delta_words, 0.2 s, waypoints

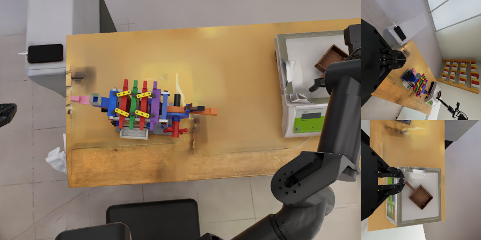R 424 900 306, -2 97 25, 100 1 6, 18. L -454 814 204, 54 58 61, 75 0 -66, 0. Camera 1113, 0 98 21, 100 0 0

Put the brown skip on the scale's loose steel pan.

R down 14 away 1 close 18 L right 0 tipaway 0
